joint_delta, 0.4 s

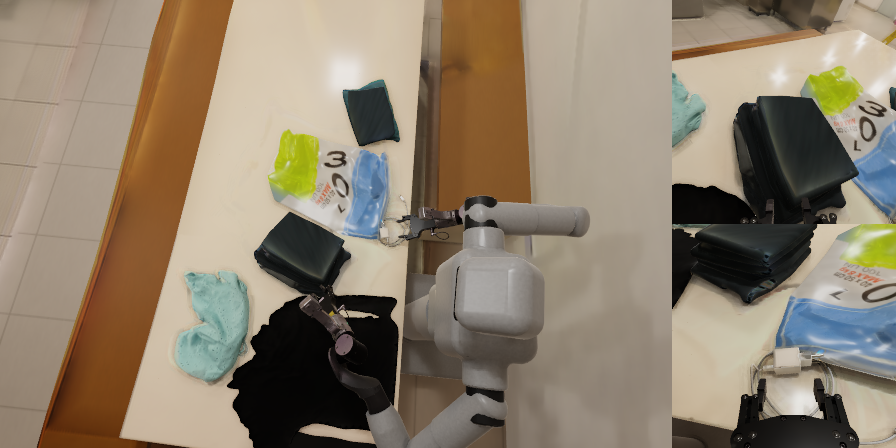R joints -76 7 19 -114 14 -18 20, 136 -312 62, 84 13 -52, 15 -99 0, 54. L joints -36 40 57 -113 -83 41 25, 420 -26 201, 45 -64 -62, -65 -71 27, 32. Camera 356 110 1460, 2 -29 -96, -100 -9 0

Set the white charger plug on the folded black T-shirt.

R538524493525493523503501 L500500500500500500500499
